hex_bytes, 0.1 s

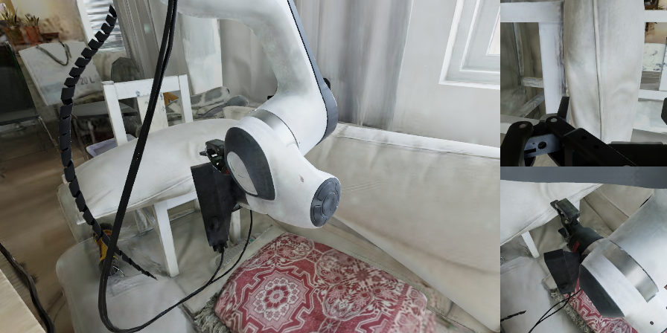R -122 300 568, -60 24 76, -10 -97 23, 88. Camera 668, -4 46 89, 100 8 0

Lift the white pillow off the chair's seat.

7FE7D186E7CA8007FA000
